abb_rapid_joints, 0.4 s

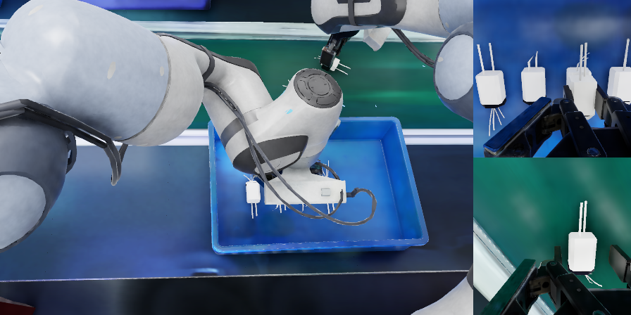R joints -6 45 11 -90 -10 134 -48, 695 -300 21, -1 0 -100, -83 55 1, 55. L joints -30 28 -25 -118 20 143 -69, 340 -141 49, 0 0 -100, -2 100 0, 27. Camera 0 7 857, 45 -6 -89, -3 -100 5
T_ROB_R: MoveAbsJ [-5.5,44.9,10.5,-89.8,-9.7,133.8,-47.6], vmax, fine, tool0;
T_ROB_R: g_MoveTo 55.1;
T_ROB_L: MoveAbsJ [-29.7,27.9,-25.2,-118.4,19.8,143.0,-69.4], vmax, fine, tool0;
T_ROB_L: g_MoveTo 26.8;

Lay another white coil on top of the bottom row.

T_ROB_R: MoveAbsJ [-5.3,45.8,10.3,-88.9,-9.9,134.2,-47.6], vmax, fine, tool0;
T_ROB_R: g_MoveTo 12.9;
T_ROB_L: MoveAbsJ [-29.8,27.9,-25.2,-118.3,19.8,142.4,-69.5], vmax, fine, tool0;
T_ROB_L: g_MoveTo 42.4;
